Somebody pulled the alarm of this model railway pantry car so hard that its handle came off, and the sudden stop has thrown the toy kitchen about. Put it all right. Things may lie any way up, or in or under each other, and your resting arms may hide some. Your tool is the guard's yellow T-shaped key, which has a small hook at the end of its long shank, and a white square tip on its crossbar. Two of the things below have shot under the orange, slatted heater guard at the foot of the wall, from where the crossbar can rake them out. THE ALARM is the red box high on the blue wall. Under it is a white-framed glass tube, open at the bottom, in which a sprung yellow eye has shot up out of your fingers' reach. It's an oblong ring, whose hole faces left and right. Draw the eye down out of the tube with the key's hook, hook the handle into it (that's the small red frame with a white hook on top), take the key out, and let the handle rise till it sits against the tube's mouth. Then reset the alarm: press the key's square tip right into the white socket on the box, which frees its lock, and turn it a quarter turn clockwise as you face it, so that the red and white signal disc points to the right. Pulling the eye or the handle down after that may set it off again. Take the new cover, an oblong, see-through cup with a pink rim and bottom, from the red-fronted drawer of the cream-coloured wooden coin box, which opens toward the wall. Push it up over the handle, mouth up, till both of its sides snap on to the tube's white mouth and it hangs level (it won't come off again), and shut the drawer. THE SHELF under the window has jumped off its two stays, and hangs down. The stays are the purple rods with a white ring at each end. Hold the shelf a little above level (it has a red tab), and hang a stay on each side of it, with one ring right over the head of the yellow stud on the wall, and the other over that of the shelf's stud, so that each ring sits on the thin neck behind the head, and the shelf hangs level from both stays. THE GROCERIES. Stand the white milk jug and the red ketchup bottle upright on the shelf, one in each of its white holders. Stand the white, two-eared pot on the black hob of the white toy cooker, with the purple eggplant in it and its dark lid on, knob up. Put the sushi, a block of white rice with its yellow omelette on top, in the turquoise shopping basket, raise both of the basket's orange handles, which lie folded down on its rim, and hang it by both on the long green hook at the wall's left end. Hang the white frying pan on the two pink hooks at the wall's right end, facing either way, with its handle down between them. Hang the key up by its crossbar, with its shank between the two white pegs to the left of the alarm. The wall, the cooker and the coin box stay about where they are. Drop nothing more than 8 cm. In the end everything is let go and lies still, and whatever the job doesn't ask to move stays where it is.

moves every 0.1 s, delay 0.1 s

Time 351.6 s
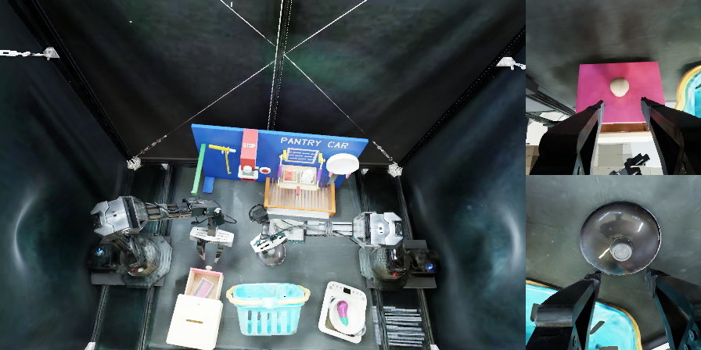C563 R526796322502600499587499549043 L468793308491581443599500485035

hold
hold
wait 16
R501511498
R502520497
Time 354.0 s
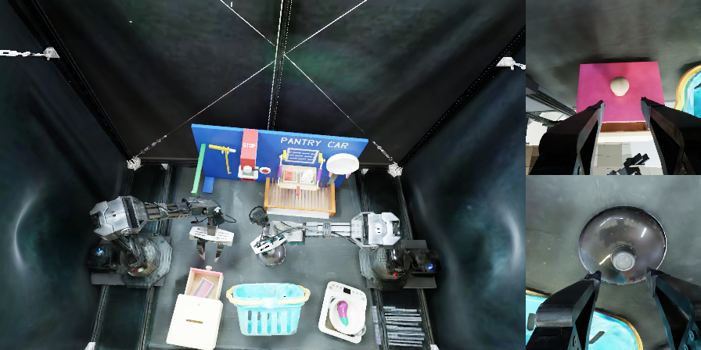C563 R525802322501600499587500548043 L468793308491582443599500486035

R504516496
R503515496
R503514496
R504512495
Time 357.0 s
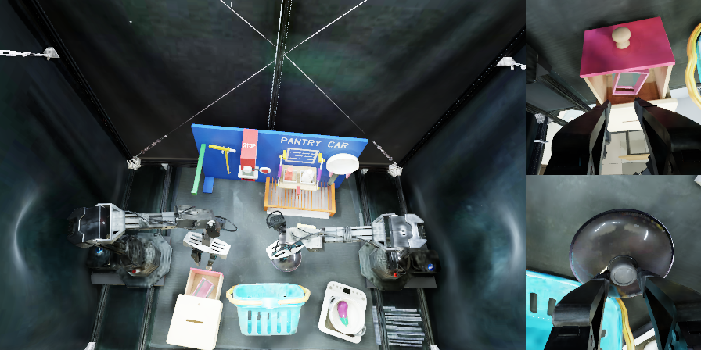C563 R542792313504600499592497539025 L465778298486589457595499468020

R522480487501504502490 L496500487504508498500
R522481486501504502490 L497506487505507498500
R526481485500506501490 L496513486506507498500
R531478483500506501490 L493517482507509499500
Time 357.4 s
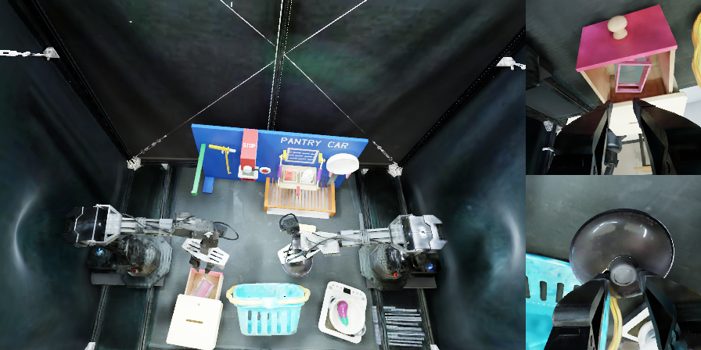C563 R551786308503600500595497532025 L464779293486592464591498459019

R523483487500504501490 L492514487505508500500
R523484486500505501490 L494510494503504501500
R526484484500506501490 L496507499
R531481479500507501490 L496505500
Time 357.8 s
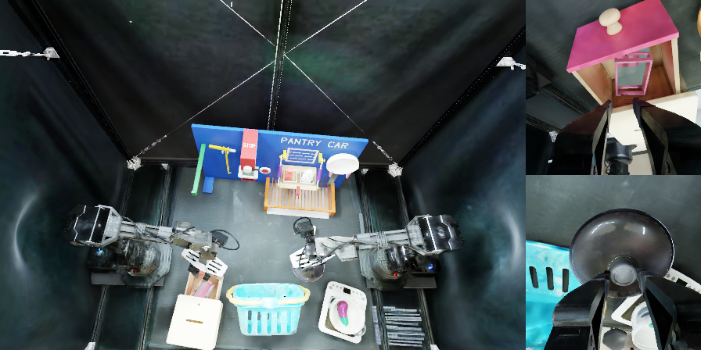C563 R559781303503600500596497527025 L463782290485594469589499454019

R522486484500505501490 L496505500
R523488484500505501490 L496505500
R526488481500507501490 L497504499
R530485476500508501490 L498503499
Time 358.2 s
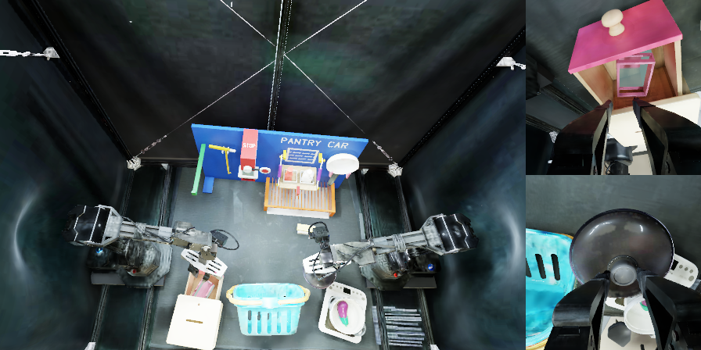C563 R570776296502600499599498517025 L463783290484594469589500454019

R522490482500505500490 L499502500
R521492481500506500490
R522493477500509500490
R526493471500509500490
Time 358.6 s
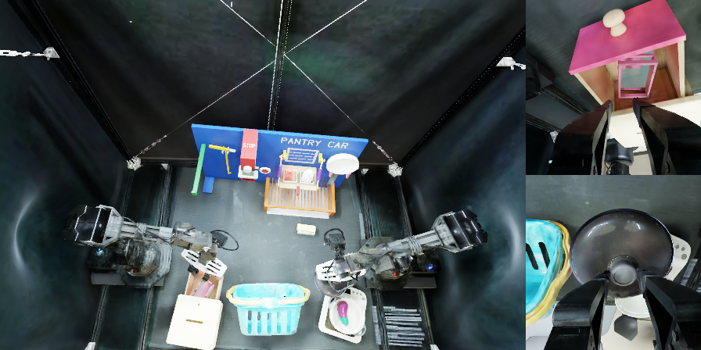C563 R577773290502600499600498508025 L462783290484594469589500454019

R520495478501506499490
R517499476501507499490
R516503472501511500490
R517504467500511500490
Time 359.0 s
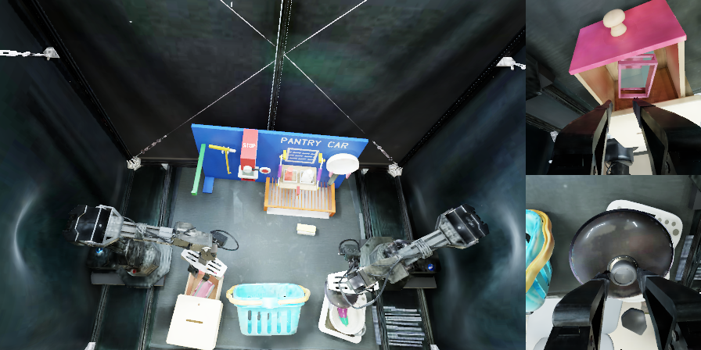C563 R585772279502600500600498494025 L462783290483594469589501454019

R513503474500508500490
R508506479500507500490
R504508481501507500490
R504509481501506499490
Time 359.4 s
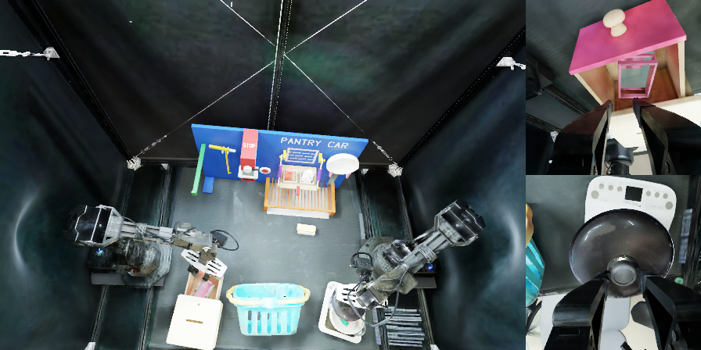C563 R589773270501600499599499483025 L462783290483594469589501454019

R503508484501505499490
R502506487501504499490
R500505489501504499490
R500504490501503500490
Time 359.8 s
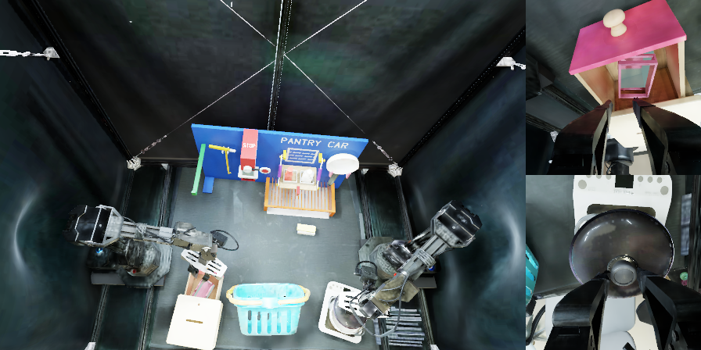C563 R591775266502600500598498478025 L462783290483594469589501454019

R499502490500503500490
R499501490500503500490
R499502490
R498501491
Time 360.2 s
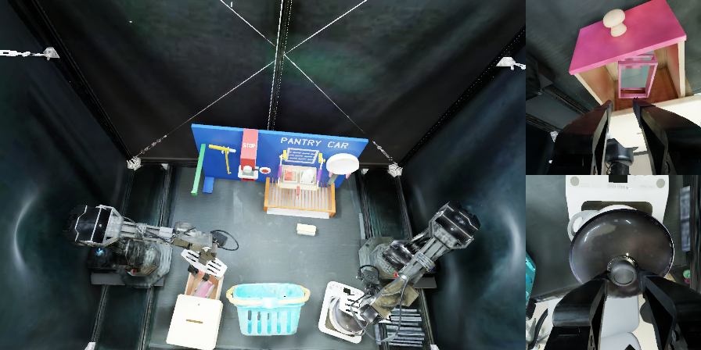C563 R592777264503600501597498474025 L462783290483594469589501454019

R497500494
R497498496
R497498497
R497498497
R497498497
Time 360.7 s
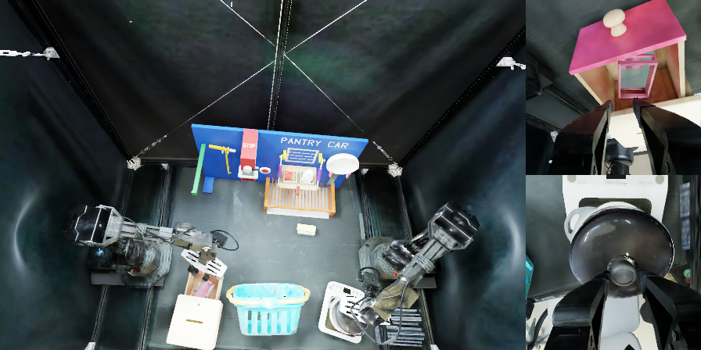C563 R592777263502600501597498474025 L462783290483594469589501454019

R498498498
R499499499
hold
hold
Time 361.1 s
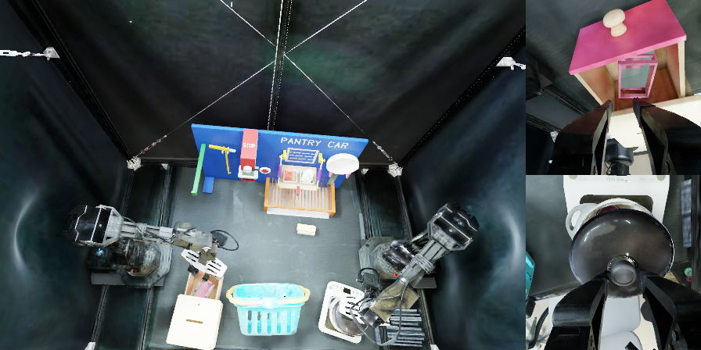C563 R591777262502600501597498474025 L462783290483594469589501454019

R499507500
R499513500500501499490
R500516501
R502513503
R502512504500500498490
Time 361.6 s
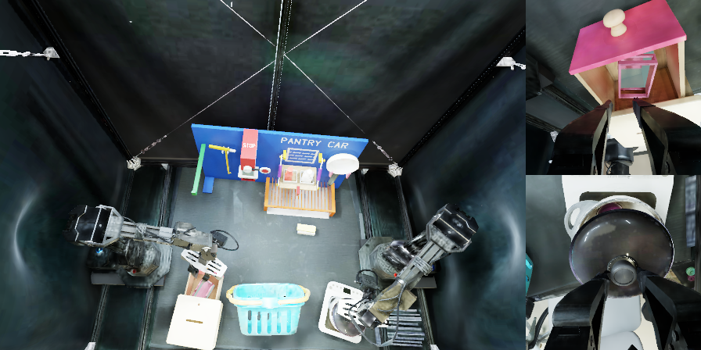C563 R591780261502600500596498474025 L462783290483594469589501454019

R502512504
R501513504
R501512504
R501509504
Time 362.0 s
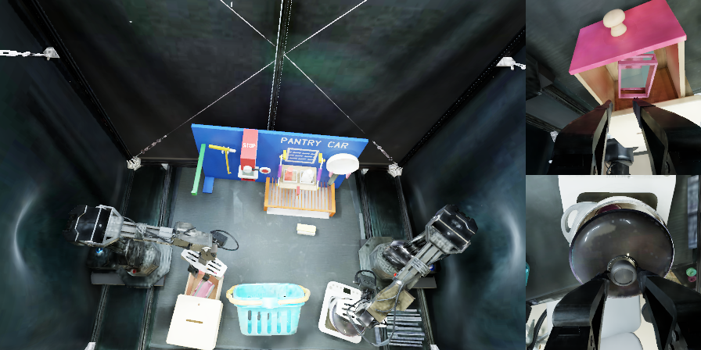C563 R591782261503600499596497474025 L462783290483594469589501454019

R501509505
R502510505
R502509505
R502506505
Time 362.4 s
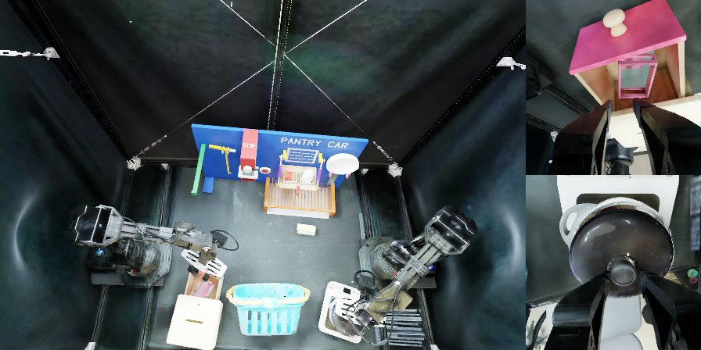C563 R590784261503600499596497474025 L462783290483594469589501454019

R502505504501500498514
R502504504501500498514
R502504505501500498512
R501503504
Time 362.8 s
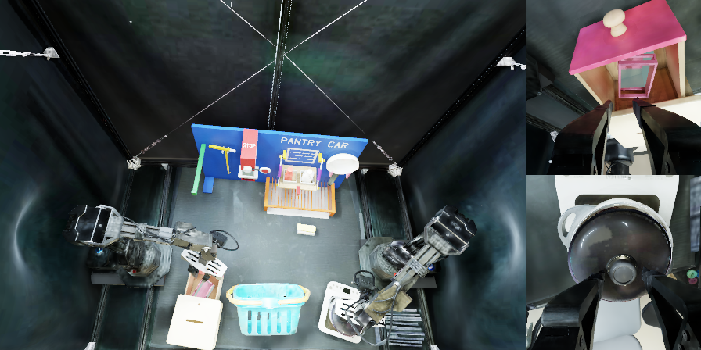C563 R591785261504600500596496474038 L462783290483594469589501454019

R501502504
R501502502
R501502501
hold
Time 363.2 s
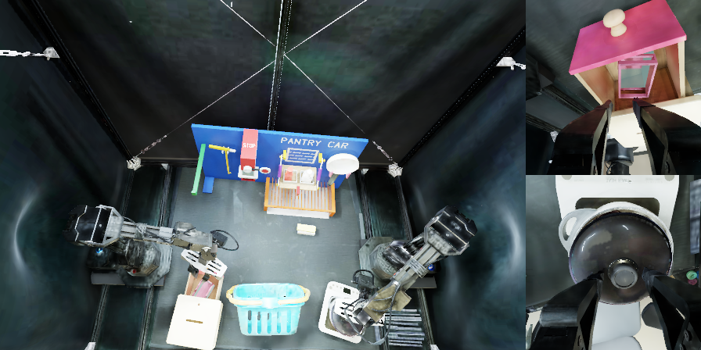C563 R591786262505600500596496474038 L462783290483594469589501454019

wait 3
R499499498493500506500
R498497495487499511500
R497496496489500510500
R498497498495500505500
R499498499498500502462
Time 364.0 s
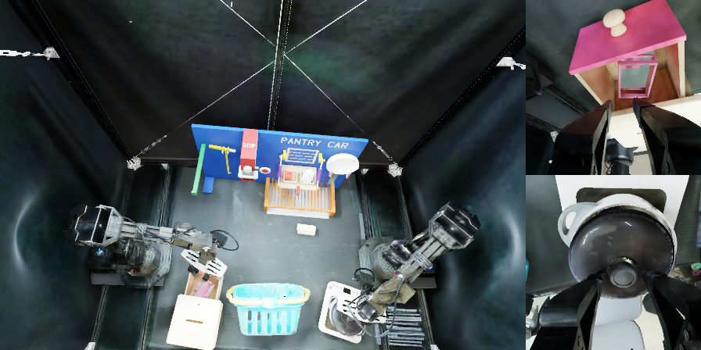C563 R591786261496599490597501474038 L462783290483594469589501454019

R499498499499500501462
R499498499499501501476
R500498499499501501476
R500498499500500500476
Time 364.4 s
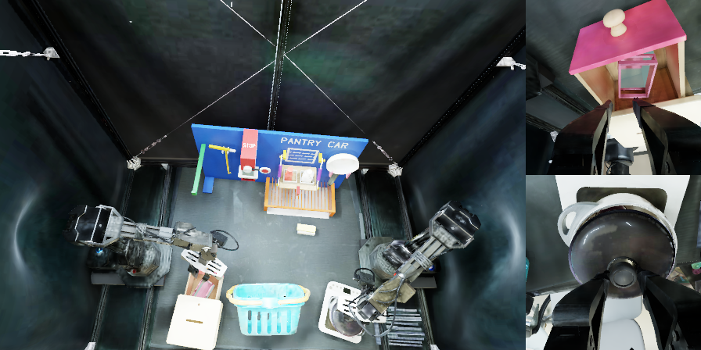C563 R591785261495599489597502474026 L462783290483594469589501454019

R500497500502500498490
R500495501505500497490
R499496501508500495490
R499498500509500494490
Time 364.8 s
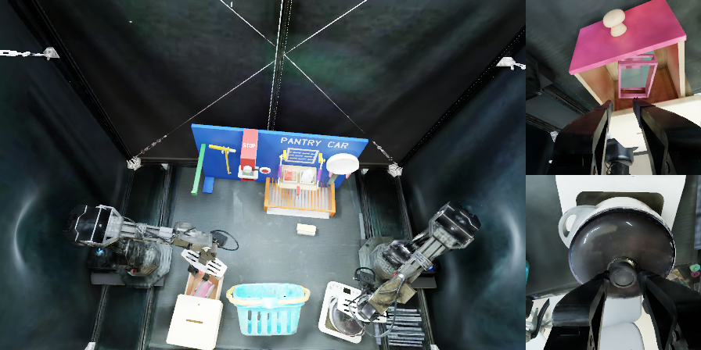C563 R591785262498600493597500474026 L462783290483594469589501454019

R499500499506500496490
R499501498503499499490
R499500497
R499499496
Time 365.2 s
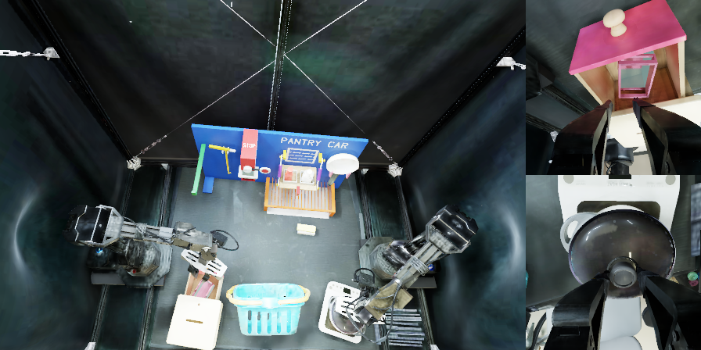C563 R591785263502600500597498474026 L462783290483594469589501454019

R499499497
R499499496
R499499496
R499499498
hold
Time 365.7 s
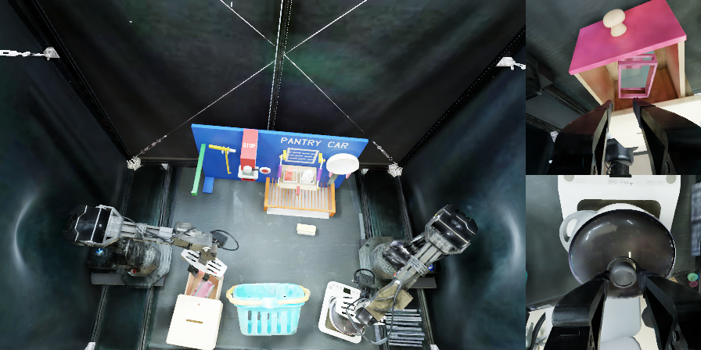C563 R591785262502600500597498475026 L462783290483594469589501454019

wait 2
L498511497503501499500
L497520495505501498500
L494525493506501499500
L494519495505501500500
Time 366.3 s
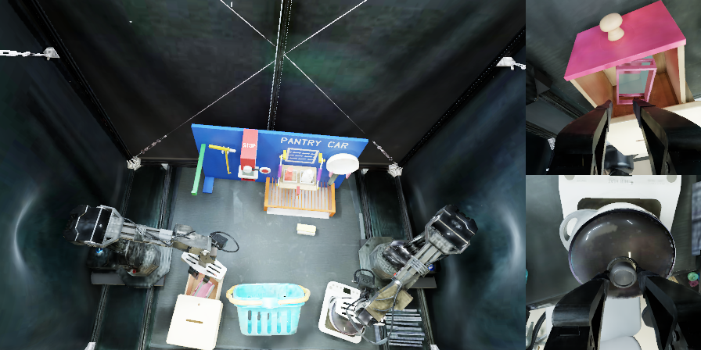C563 R591785262502600500597498475026 L462788288486595474588500453019

L494517497503501501500
L495516498
L495515498
L494513498
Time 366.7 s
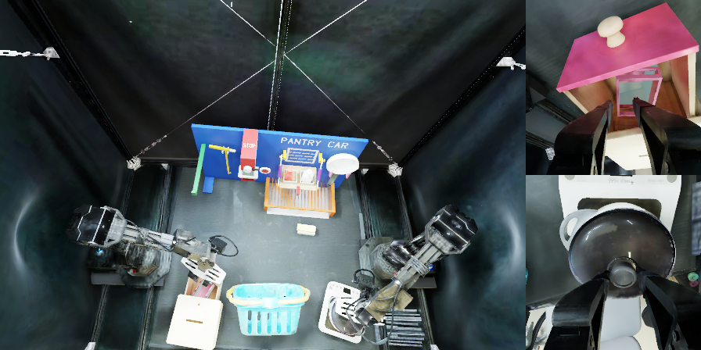C563 R591785262502600500597498475026 L462792287486596476588501453019

L494512498
L495509498
L495510498
L495510498
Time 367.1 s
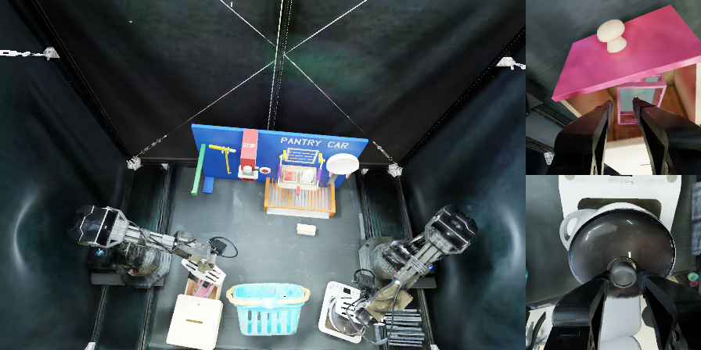C563 R591785262502600500597498475026 L462795287486596476588501453019

L495509498
L495507499
L495505500
L495504499
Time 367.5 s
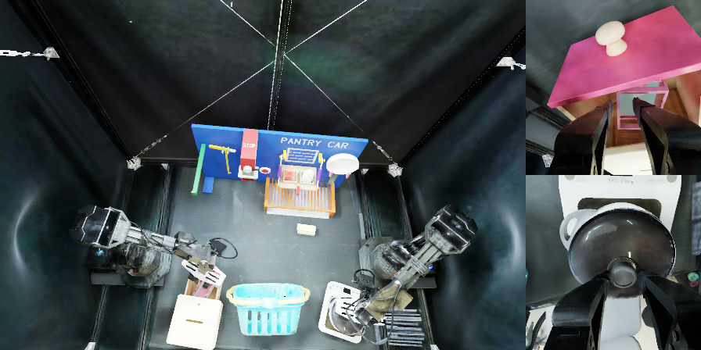C563 R591785262502600500597498475026 L461796287486596476588501453019

L495503499
L495503499501500501480
L495503500501500501480
L497502500501500500493
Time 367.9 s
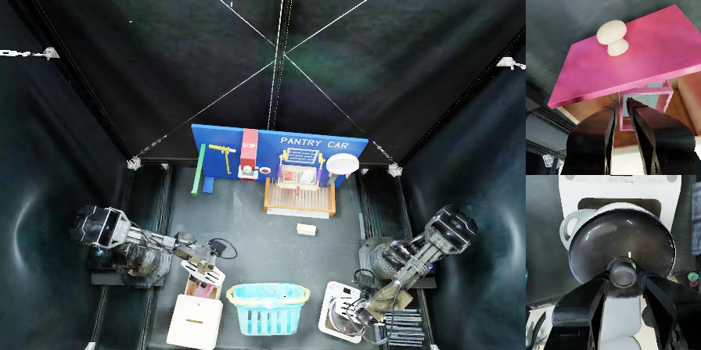C563 R591785262502600500597498475026 L461797286486596476588502453003

L498501500
L498501500
hold
hold
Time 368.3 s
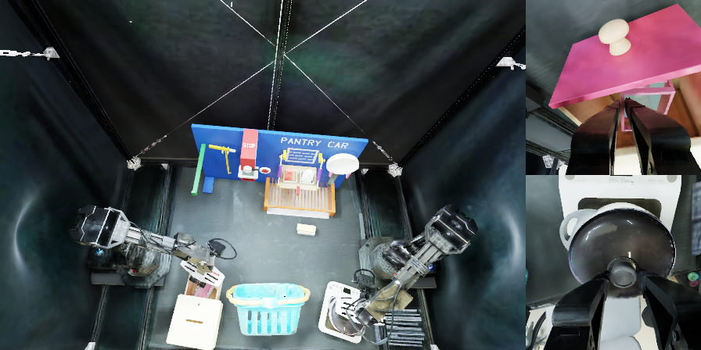C563 R591785262502600500597498475026 L460797286486596477588502453003

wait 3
R500501500 L499498502500495500498
R501501500 L499495503500490500498
R501501500500500500516 L500495505500483499498
R501501500500501500516 L502495507500478498498
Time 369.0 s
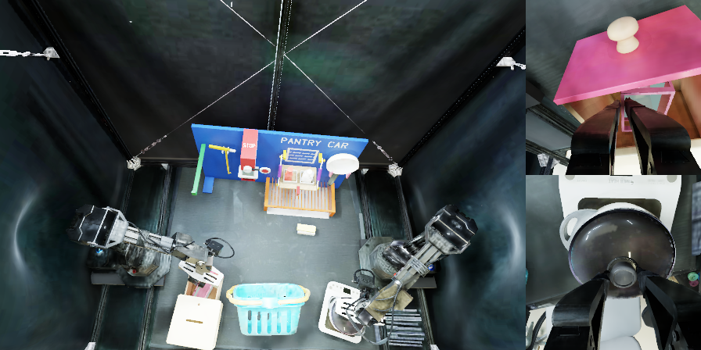C563 R591785262502600500597498475027 L459797287487596477593503462003

R501501501500500500513 L504495507499478497498
R501501501 L504496506499480497498
R501502501 L504492504499488498498
R501501501 L504488502499495498498
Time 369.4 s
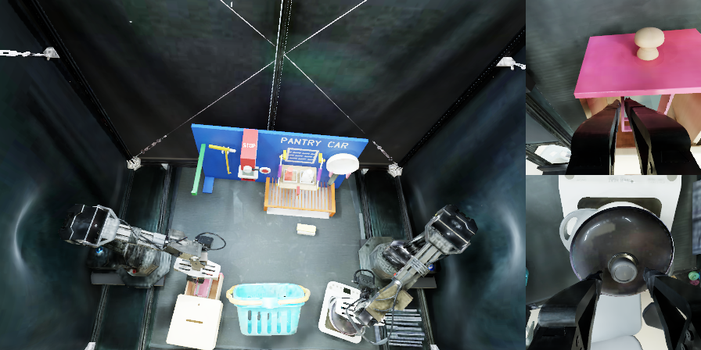C563 R591785262502600500597498474040 L459796288494597475598502482003

R501501501 L504474502
R501501502 L506462501
R501501501 L507465501
R501489501 L508461501
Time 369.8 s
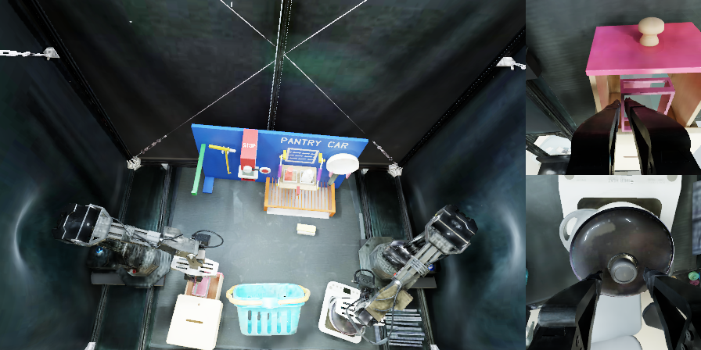C563 R591785262502600500597498474040 L458789289493597475599503484003

R500477501 L508454501
R499466500 L506451492
R498460498 L504453483
R498472498 L501466471
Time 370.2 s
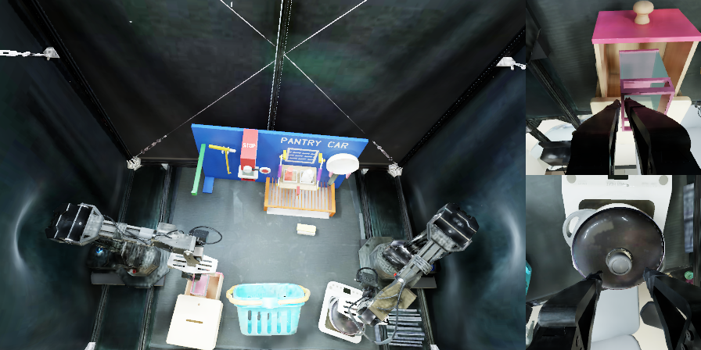C563 R591777263503600501597498475040 L458774287494597476599503486003

R498484498 L501477467
R498492498 L501484467498501498497
R498494498 L502488478
R497494497 L504492482
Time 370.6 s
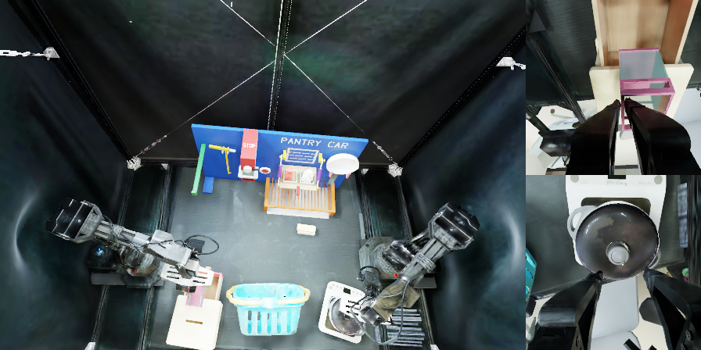C563 R592774263503600501597497475040 L456770277494597476599503485003

R497495497 L504494483
R498497498 L504494483
R499498499 L504494486
L506494488
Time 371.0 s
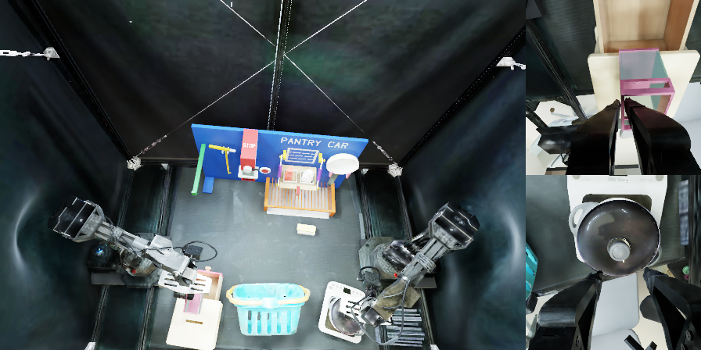C563 R591773263502600500597498475040 L456770273493597476599503485003

L506494489
L505495489
L505494489
L505494490
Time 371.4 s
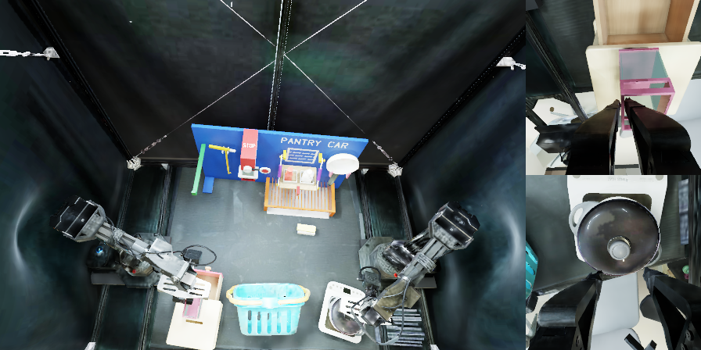C563 R591773262502600500597498475040 L455770270493597476599503485003

L506494493
L506494496
L506493497
L507493497
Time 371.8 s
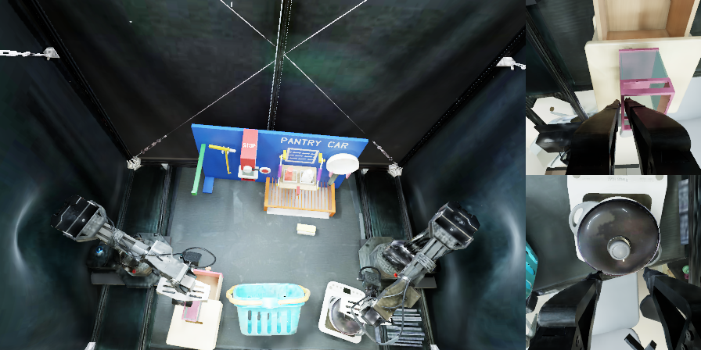C563 R591773262502600500597498475040 L455770269493597476599503485003

L507493497
L506494498
L504496499
L503497499
L502498499
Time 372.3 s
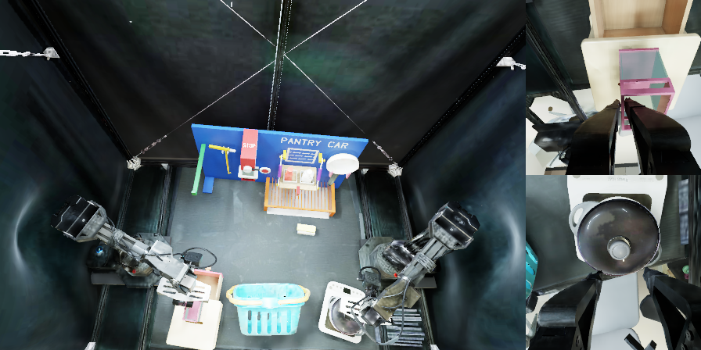C563 R591773262502600500597498475040 L456769268495597475599502485003

hold
hold
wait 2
L500505501
L500509502498500500498
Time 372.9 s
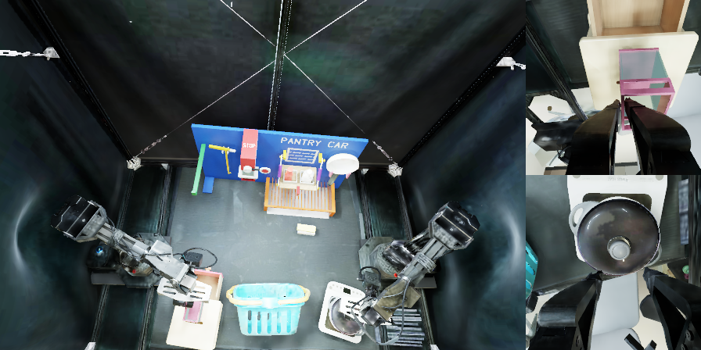C563 R591773262502600500597498475040 L457769268495597475599501485003

L499511502
L497512503498499501498
L496511502
L496512503
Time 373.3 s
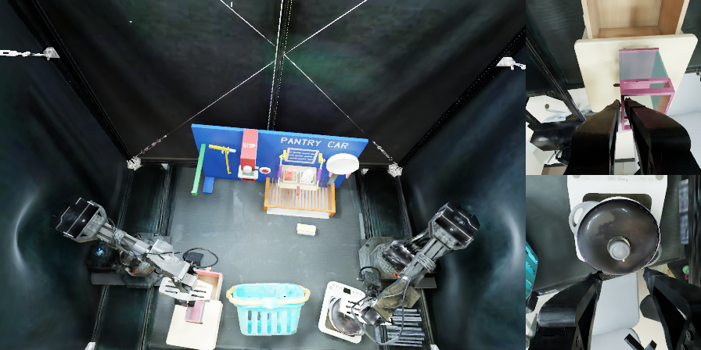C563 R591773262502600500597498475040 L457771268496596472599500486003

L496512502
L497509502
L496506501
L496505502
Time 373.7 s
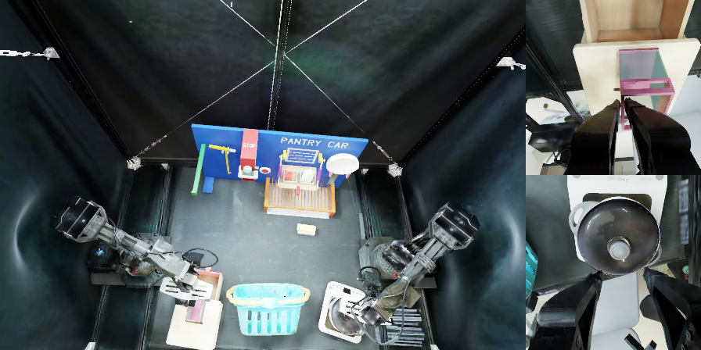C563 R591773262502600500597498475040 L457773268497596471599499486003

L496505502500501501517
L496505502500501501517
L496505501501501501513
L497503501
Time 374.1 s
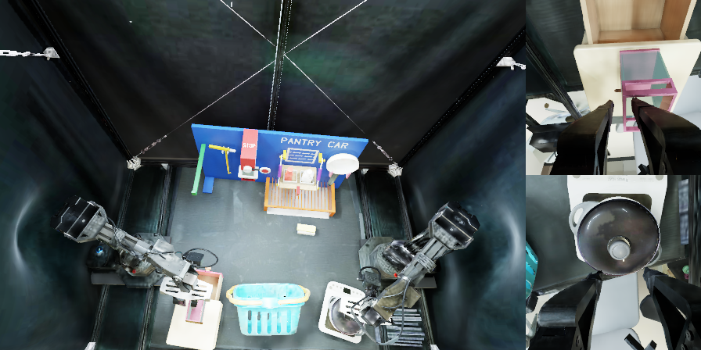C563 R591773262502600500597498475040 L457774268496596471599500486018

L498502501
L499502501
hold
hold
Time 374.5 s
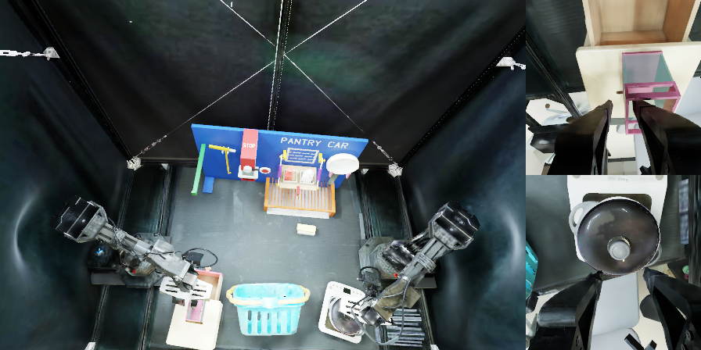C563 R591773262502600500597498475040 L457774269496596472599500486019

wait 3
L500486504
L501471508
L506465520497499500500
L510466530494499499500
L513483536491498500511
